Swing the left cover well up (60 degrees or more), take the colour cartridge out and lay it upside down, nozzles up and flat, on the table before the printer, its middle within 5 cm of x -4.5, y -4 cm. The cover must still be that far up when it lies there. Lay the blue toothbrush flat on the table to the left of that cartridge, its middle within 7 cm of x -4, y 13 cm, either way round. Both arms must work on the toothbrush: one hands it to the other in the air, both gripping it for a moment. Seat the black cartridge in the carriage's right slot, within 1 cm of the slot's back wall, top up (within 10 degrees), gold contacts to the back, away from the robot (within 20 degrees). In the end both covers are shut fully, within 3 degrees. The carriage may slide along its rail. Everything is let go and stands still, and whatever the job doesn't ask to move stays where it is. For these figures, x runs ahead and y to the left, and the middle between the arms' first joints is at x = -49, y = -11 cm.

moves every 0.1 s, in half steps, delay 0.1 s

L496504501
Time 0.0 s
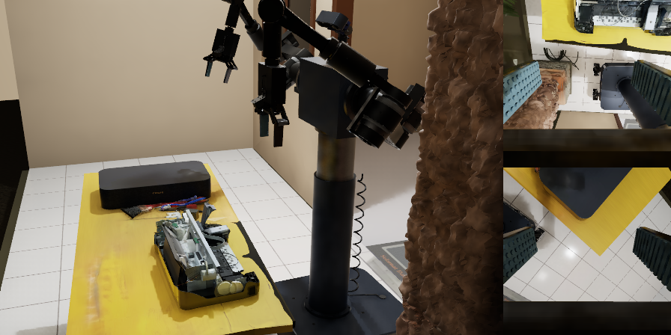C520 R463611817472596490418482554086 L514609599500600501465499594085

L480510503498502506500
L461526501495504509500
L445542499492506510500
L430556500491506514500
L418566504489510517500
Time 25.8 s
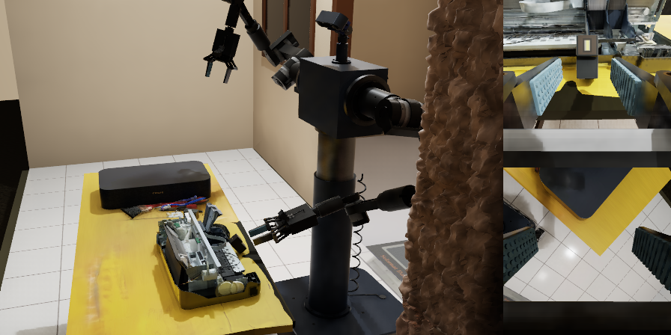C520 R463611817473596490418482554085 L500704647407531478476500597047

L482504498
L484504496
L486504497
L485504499500498500500
L487504500
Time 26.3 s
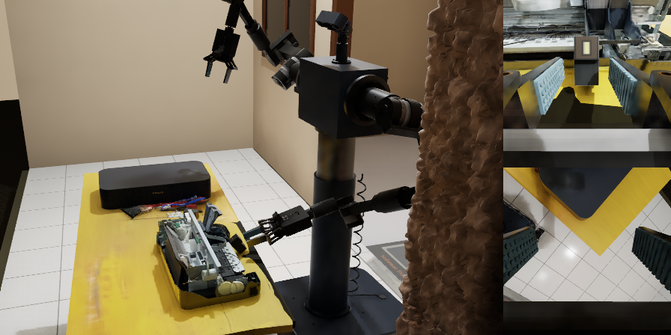C520 R463611817473596490418482554085 L496706647408531477476500597046

L490502498
L490502498
L492502499
L492502497
L492502497
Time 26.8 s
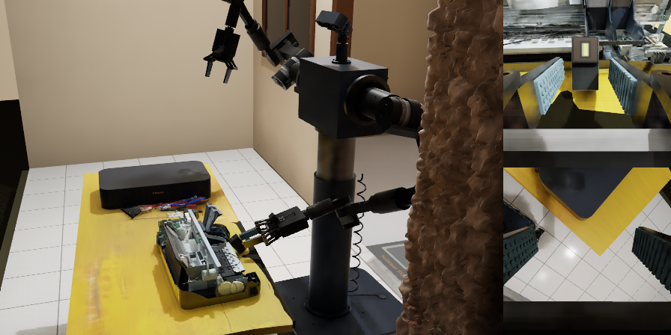C520 R463611817473596490418482554085 L493706646408531477475500597046

L494502500
L494502500
L494502498
L496502499
L496502499
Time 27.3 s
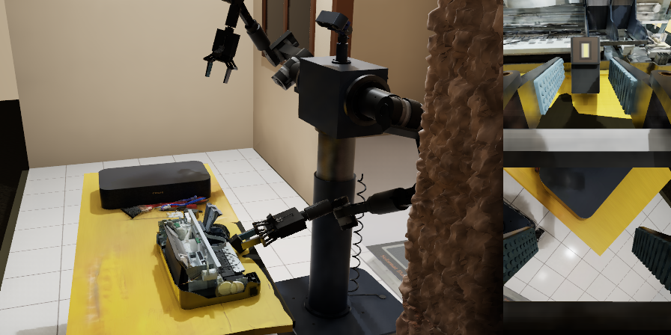C520 R463611817473596490418482554085 L492707645408531477475500597046

L496500499
L496500499
L496502501
L496502501
L496502499
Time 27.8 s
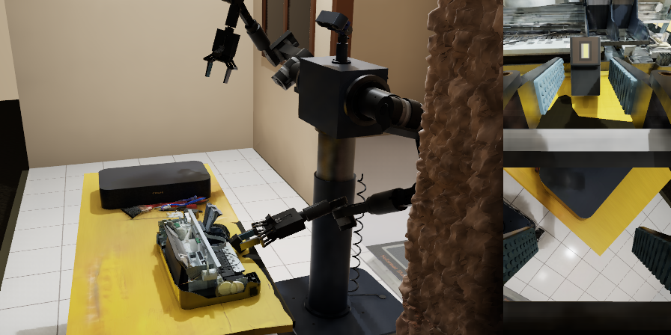C520 R463611817473596490418482554085 L491707645408531477476500597046

L496502499
L494500500
L494500500
hold
hold
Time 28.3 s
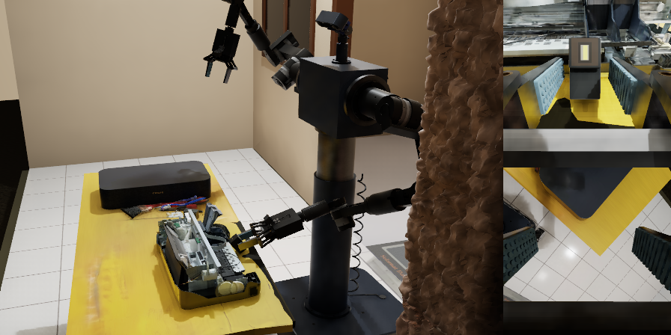C520 R463611817473596490418482554085 L489707645408531477475500597046

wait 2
L500500500500500500494
L500502500500500500494
L500500500500500500488
L502500501500500500488
L501500498500500500488
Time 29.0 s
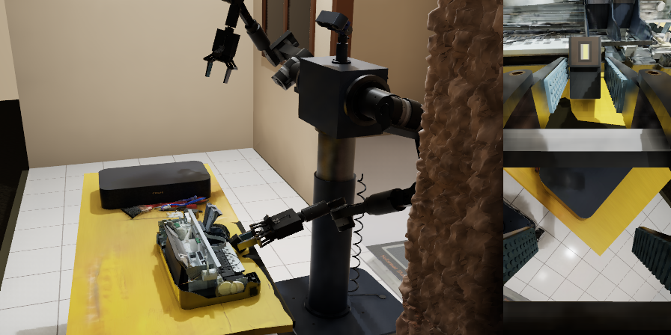C520 R463611817473596490418482554085 L489708645408531477475500597029

L500500500500500500488
L500500500500500500494
L500500500500500500488
L500500500500500500494
L500500500500500500494
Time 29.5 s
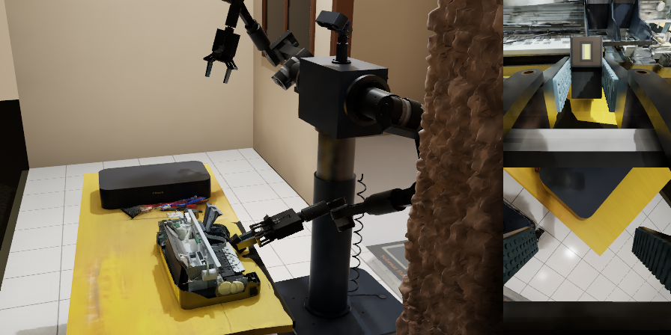C520 R463611817473596490418482554085 L489708645408531477475500597028

L500500500500500500494
L500500500500500500504
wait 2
L508492503
L515482505
L517480506
L515484505
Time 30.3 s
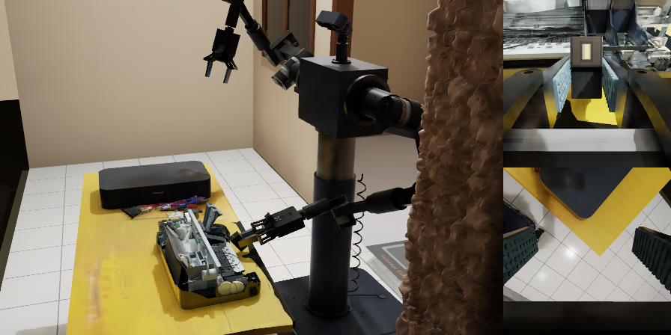C520 R463611817473596490418482554085 L491705646408531477475500597029

L510488512501500492500
L508488520504500484500
L506488519505500485500
L503494522506500483500
L499498525505500481500
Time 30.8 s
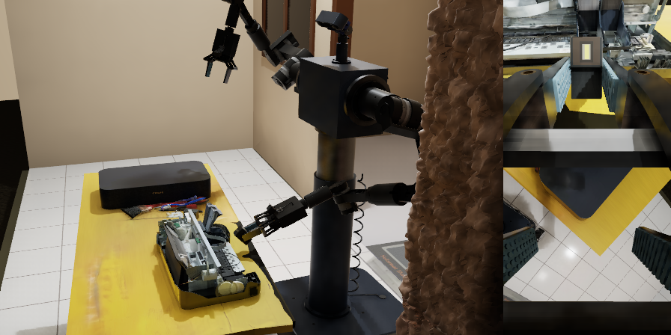C520 R463611817473596490418482554085 L494703650413543478476501597029

L497496526505500481500
L497498526508500479500
L498498529508500477500
L497496526506500479500
L495498526507500481500
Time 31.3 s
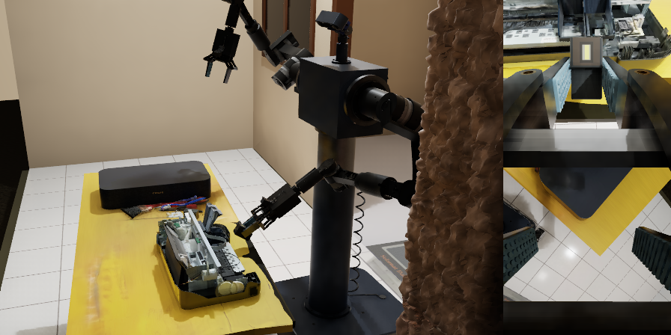C520 R463611817473596490418482554085 L493702657423561480476501597029

L494500528508500479500
L495500526505500481500
L493502525504500482500
L492504527504500482500
L490504526504500482500
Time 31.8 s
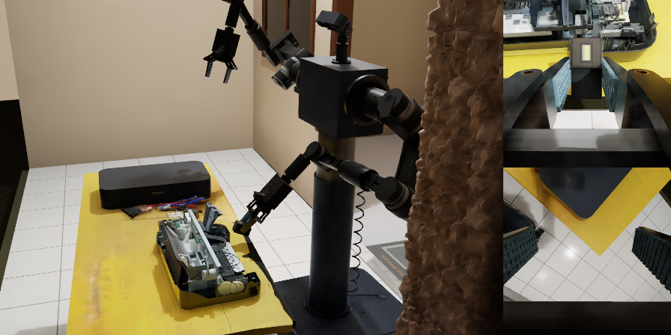C520 R463611817473596490418482554085 L492703664434574484476500597029

L492504521505500487500
L493504519505500487500
L493508519503502486500
L491506518502502488500
L492506516504500489500
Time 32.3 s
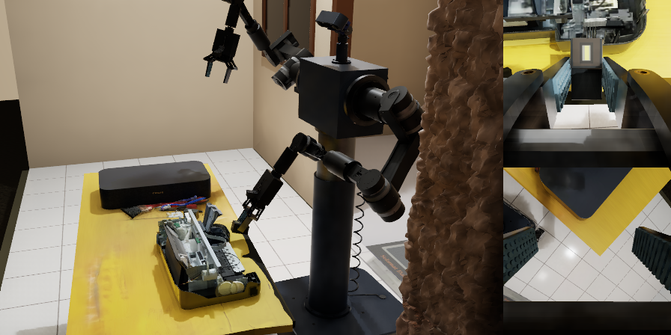C520 R463611817473596490418482554085 L490705670446583487476499597029

L493504514503500491500
L494504511500500494500
L495506509500500494500
L497508508502500494500
L497506508501500496500
